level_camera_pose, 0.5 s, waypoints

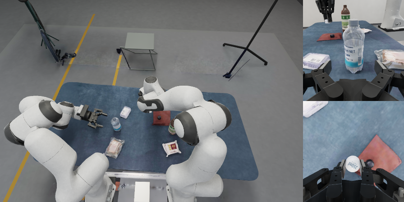R 18 1028 614, 1 100 -2, 79 0 61, 28. L -316 1075 541, 95 28 -17, -18 2 -98, 85. Camera 1162, 2 83 56, 100 -3 0
R504757404501600498579500561028 L421769385595528483482502402085

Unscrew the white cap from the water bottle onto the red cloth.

R532773415500600500578500562000 L420762386595525481480500402085
